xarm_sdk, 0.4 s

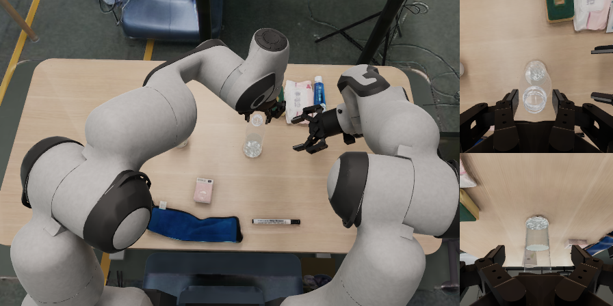R 535 -202 120, -4 77 -64, -100 -5 1, 85. L 531 -81 219, 0 0 -100, -6 -100 0, 44. Camera 13 -21 1142, 40 1 -92, 6 -100 1
right.set_servo_cartesian([535.4, -202.4, 119.9, 179.6, 50.1, -87.3])
right.set_gripper_position(849)
left.set_servo_cartesian([531.1, -80.7, 219.5, -179.9, 0.0, -3.3])
left.set_gripper_position(444)

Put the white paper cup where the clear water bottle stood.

right.set_servo_cartesian([535.4, -202.3, 120.0, 179.5, 50.1, -87.3])
right.set_gripper_position(850)
left.set_servo_cartesian([529.6, -80.2, 259.1, -179.9, 0.0, -3.3])
left.set_gripper_position(846)
